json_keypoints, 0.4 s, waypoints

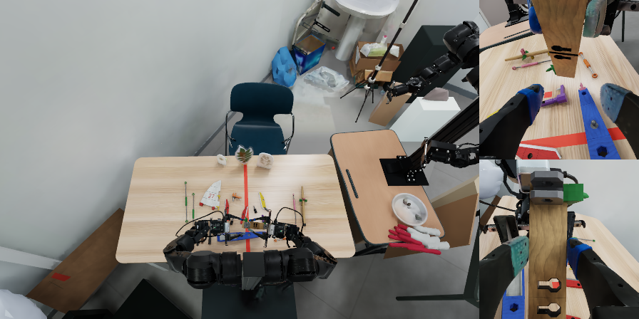R 207 -20 189, 18 98 8, 93 -19 30, 32. L 214 7 138, 1 -99 -10, -96 2 -28, 53. Camera -97 46 1329, 49 -3 -87, -4 -100 1
{"right": {"points": [186.1, -137.9, 178.8, 183.1, -15.2, 181.1, 231.5, -25.2, 196.8]}, "left": {"points": [212.4, 125.9, 150.1, 179.2, 7.1, 127.9, 248.8, 6.0, 148.4]}}

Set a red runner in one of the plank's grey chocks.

{"right": {"points": [204.1, -159.2, 199.1, 226.1, -41.0, 191.8, 245.2, -46.1, 195.4]}, "left": {"points": [178.9, 116.5, 152.4, 187.0, -2.4, 113.2, 255.5, 23.0, 118.8]}}
